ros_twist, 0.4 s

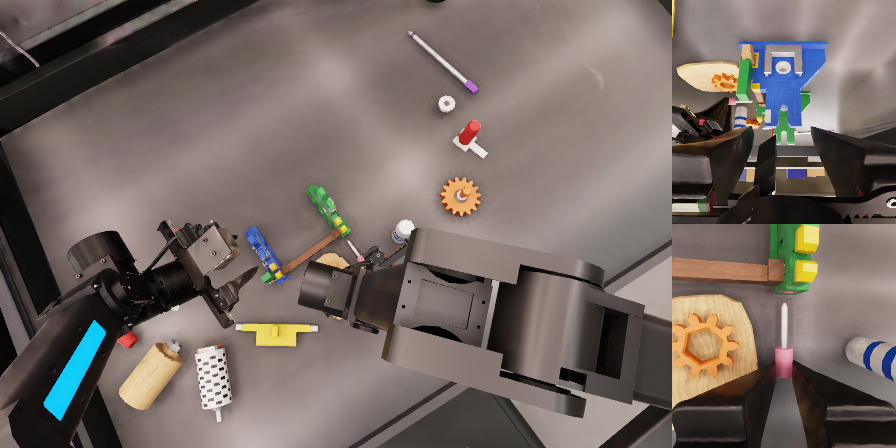R 332 -57 26, 25 -24 -94, 1 -97 25, 13. L 450 97 124, 0 -74 -67, 100 -1 0, 56. Camera 298 22 767, 16 -11 -98, -58 -81 -1

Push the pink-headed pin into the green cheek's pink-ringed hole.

right_twist: {linear: {x: 0.000, y: -0.001, z: 0.000}, angular: {x: 0.00, y: 0.00, z: 0.00}}
right_gripper: {position: 0.000}
left_twist: {linear: {x: 0.000, y: -0.005, z: -0.005}, angular: {x: 0.00, y: 0.00, z: 0.00}}
left_gripper: {position: 0.057}
